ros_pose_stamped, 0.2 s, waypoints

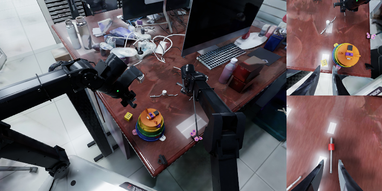R 560 -114 40, 56 -20 -81, -33 -94 0, 31. L 305 125 195, 52 -27 -81, -51 -86 -5, 27. Camera -43 -61 654, 61 24 -75, 36 -93 0
right_pose: {position: {x: 0.5601, y: -0.1143, z: 0.0402}, orientation: {x: 0.937, y: -0.161, z: 0.306, w: 0.052}}
right_gripper: {position: 0.0312}
left_pose: {position: {x: 0.3054, y: 0.1253, z: 0.1950}, orientation: {x: 0.916, y: -0.260, z: 0.301, w: 0.060}}
left_gripper: {position: 0.0271}

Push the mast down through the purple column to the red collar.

right_pose: {position: {x: 0.5637, y: -0.1148, z: 0.0518}, orientation: {x: 0.931, y: -0.164, z: 0.321, w: 0.054}}
right_gripper: {position: 0.0322}
left_pose: {position: {x: 0.3052, y: 0.1253, z: 0.1950}, orientation: {x: 0.916, y: -0.260, z: 0.300, w: 0.060}}
left_gripper: {position: 0.0273}
